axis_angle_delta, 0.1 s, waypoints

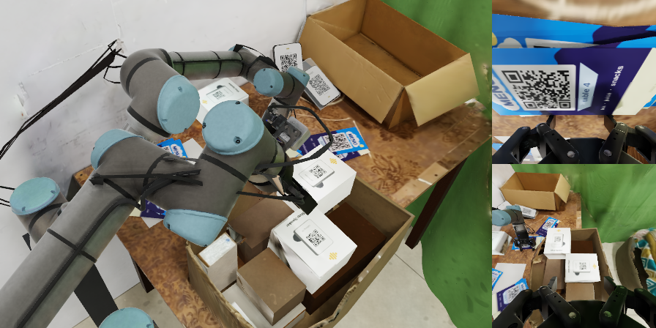R 379 -269 431, 47 2 -88, 2 -100 -1, 88. L 619 117 4, -59 -3 -81, 5 -100 0, 88. Camera -18 -615 1126, 41 50 -76, 77 -63 0

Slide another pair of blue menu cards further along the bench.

left position: 2.4 -0.1 0.1; rotation: 0.10 0.99 -0.07 0.3
